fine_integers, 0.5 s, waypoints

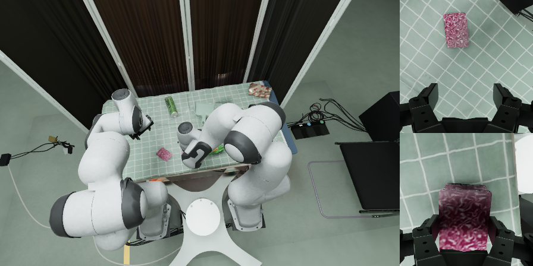R 281 35 55, -1 0 -100, -99 14 1, 55. L 356 266 233, -1 0 -100, -69 73 0, 64. Camera -164 -11 1188, 46 -2 -89, -8 -100 -2
28148,3501,5512,20557,-23687,-142,5483,35562,26562,23314,11567,-29132,-1,6415

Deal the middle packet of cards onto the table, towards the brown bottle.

28178,2788,7716,20789,-23495,-87,1501,35578,26588,23326,11575,-29132,-4,6414
